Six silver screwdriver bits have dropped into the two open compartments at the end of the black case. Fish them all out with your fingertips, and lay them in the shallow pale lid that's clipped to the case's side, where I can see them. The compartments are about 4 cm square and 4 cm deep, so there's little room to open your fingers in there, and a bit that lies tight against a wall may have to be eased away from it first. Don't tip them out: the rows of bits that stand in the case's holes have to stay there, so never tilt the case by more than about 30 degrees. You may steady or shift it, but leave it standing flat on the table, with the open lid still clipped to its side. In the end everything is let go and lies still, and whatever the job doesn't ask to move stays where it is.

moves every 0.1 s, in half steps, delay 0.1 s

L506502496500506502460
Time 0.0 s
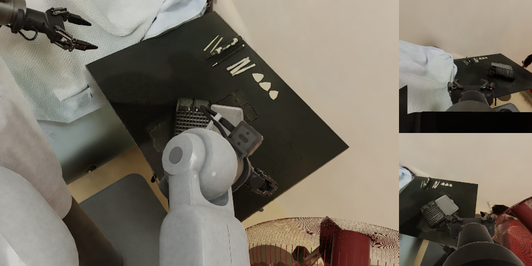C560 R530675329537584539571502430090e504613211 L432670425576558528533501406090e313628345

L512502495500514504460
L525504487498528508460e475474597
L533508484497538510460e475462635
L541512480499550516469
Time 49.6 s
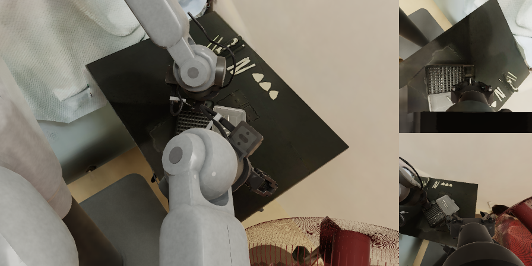C560 R530675329537584539571502430090e504613211 L502709396501595532510468594011e449582419

L502512506
L500514504
L500510502
L500508502e508496492
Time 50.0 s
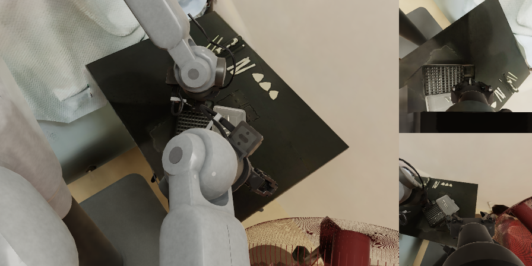C560 R530675329537584539571502430090e504613211 L502710397501594533510467594011e449583419

L500508502e508494492
L502502504
L504500504
hold
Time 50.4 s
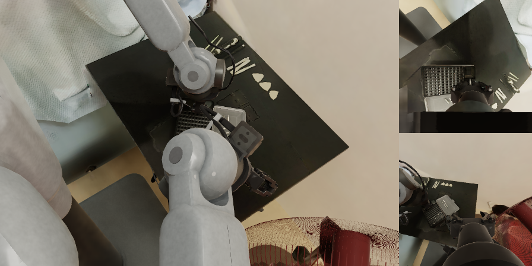C560 R530675329537584539571502430090e504613211 L502712397501595533510467594011e450583418

hold
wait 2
L500500500500500500489
L500500500500500500489
L500500500500500500495
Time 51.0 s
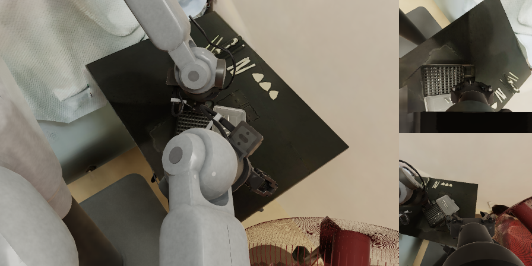C560 R530675329537584539571502430090e504613211 L502712397501595533510467594002e450583418

hold
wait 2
L500500500500500500514
L500500500500500500508
L500500500500500500505
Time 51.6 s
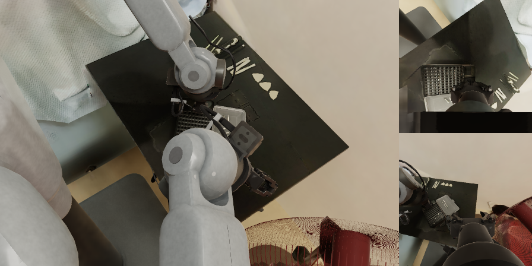C560 R530675329537584539571502430090e504613211 L502712397501595533510467594005e450583418

hold
hold
hold
hold
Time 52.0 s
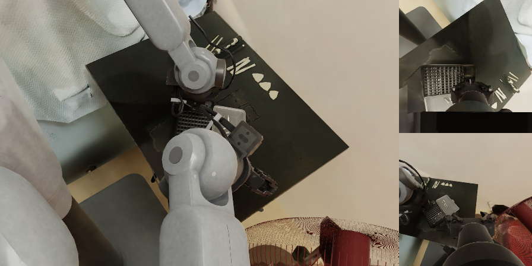C560 R530675329537584539571502430090e504613211 L502712397501595533510467594005e450583418

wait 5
L502502502498500500500
L502504504494500502500
L502504506
L502504504
L502506500
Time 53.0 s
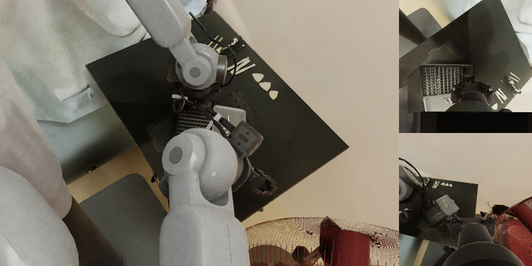C560 R530675329537584539571502430090e504613211 L503712398500595530510470595005e449583419

L500506498
L500506498e508494492
L500506498e509494490
L500504502
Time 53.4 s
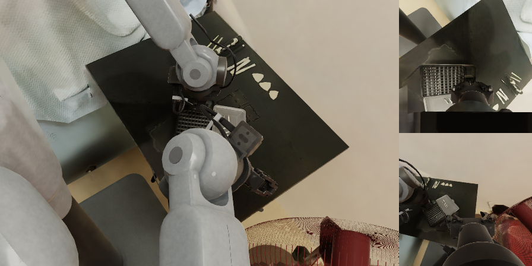C560 R530675329537584539571502430090e504613211 L503714398500595530511470595005e449583419

L500504502
L500504502
L500504500
L498506500
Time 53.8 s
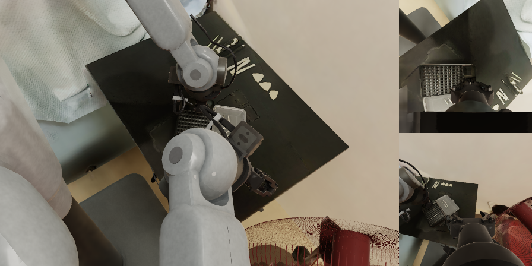C560 R530675329537584539571502430090e504613211 L503714398501595530510470595005e450583418

L498508500
L498508500
L500500500
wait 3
L500502500
L500504500
L500504500500500500496
hold
hold
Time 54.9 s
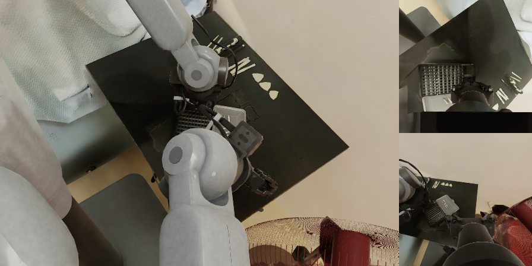C560 R530675329537584539571502430090e504613211 L503714398501595530510470595000e450583418

hold
hold
L498502498500500500506
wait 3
L500500498498500500500
L500500496494498500500
L498502494492498502500
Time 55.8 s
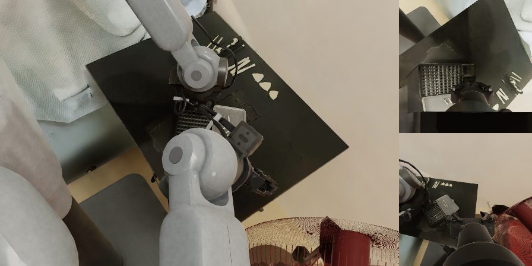C560 R530675329537584539571502430090e504613211 L504714398501595530510470595000e450583418

L498502492490498501500
L499500490490500501500
L499500488490500501500e498488502
L499496490492500502500e502484496
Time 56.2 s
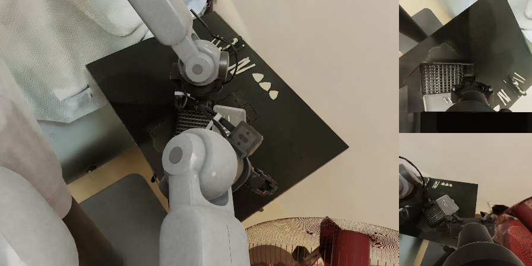C560 R530675329537584539571502430090e504613211 L504714398500597524510476597000e448583420

L498492496
L500486498500500500514
L504482498500500500509
L508482500500500500506
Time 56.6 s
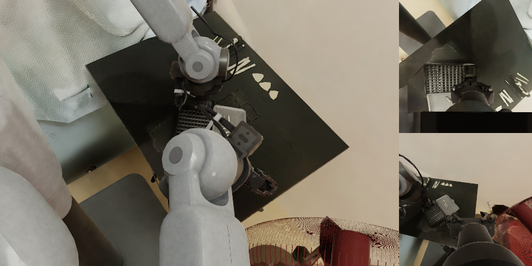C560 R530675329537584539571502430090e504613211 L503713396499598522510479597006e449580419

L512484499
L510488499e506486492
L508492500e506488492
L504494504
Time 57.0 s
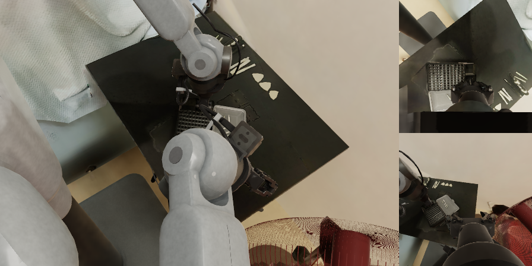C560 R530675329537584539571502430090e504613211 L504711396499598521510479597009e449579419

L502496502
L504496502
L504496502
L504496502
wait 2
